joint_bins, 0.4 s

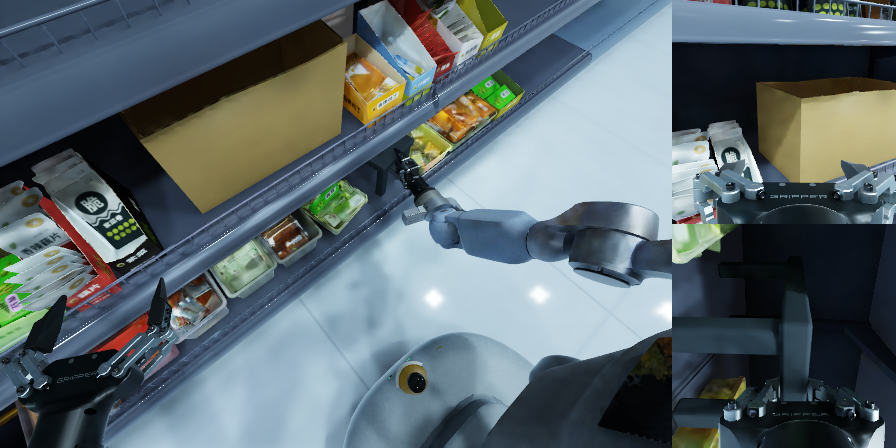R joints -39 76 0 21 -45 -10 48, 614 -402 -212, 95 -31 -10, 11 2 99, 29. L joints 91 -47 -56 -124 -45 20 22, 468 275 196, 86 -46 -21, -47 -88 -1, 103. Camera 231 147 537, 37 -30 -88, -63 -78 0

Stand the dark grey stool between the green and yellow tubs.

134 132 127 112 127 134 135 0 128 128 128 128 128 128 128 255
